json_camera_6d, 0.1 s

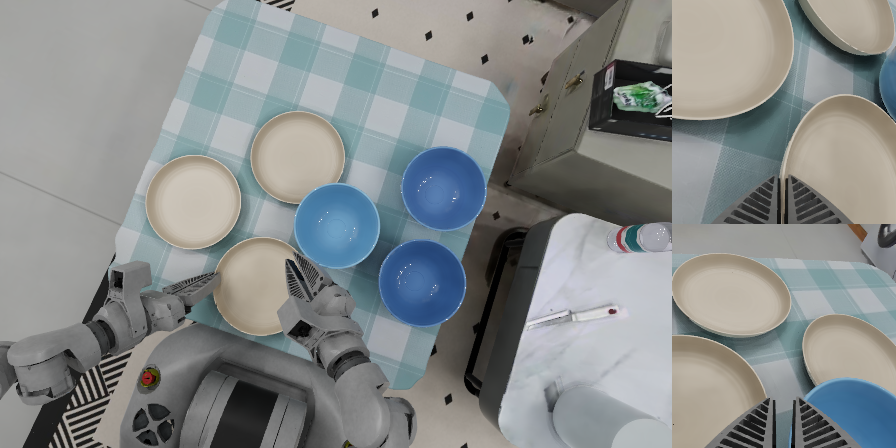R -75 69 834, -39 -56 73, 64 -74 -23, 13. L -248 110 919, 51 -27 81, 86 9 -51, 4. Camera 976, 1 -9 -100
{"right": {"position": [-0.075, 0.069, 0.834], "rotation": [-0.665, -0.378, -0.644, 0.638, -0.736, -0.226], "gripper": 0.013}, "left": {"position": [-0.248, 0.110, 0.919], "rotation": [-0.065, -0.957, -0.283, 0.855, 0.092, -0.510], "gripper": 0.004}}

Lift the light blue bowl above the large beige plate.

{"right": {"position": [-0.047, 0.079, 0.832], "rotation": [-0.730, -0.300, -0.615, 0.533, -0.812, -0.237], "gripper": 0.039}, "left": {"position": [-0.248, 0.109, 0.918], "rotation": [-0.066, -0.956, -0.286, 0.855, 0.094, -0.510], "gripper": 0.000}}
